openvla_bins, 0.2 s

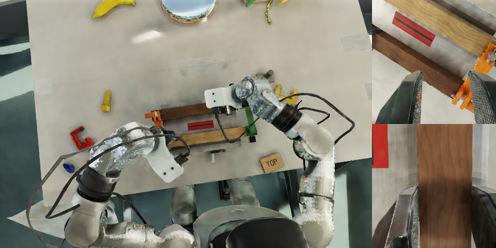R 99 -54 768, -42 20 88, -15 -98 15, 30. L -41 44 609, 34 4 94, -78 57 25, 29. Camera 833, 0 -16 -99

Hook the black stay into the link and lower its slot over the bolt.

128 128 128 128 128 128 0 127 124 133 117 145 106 94
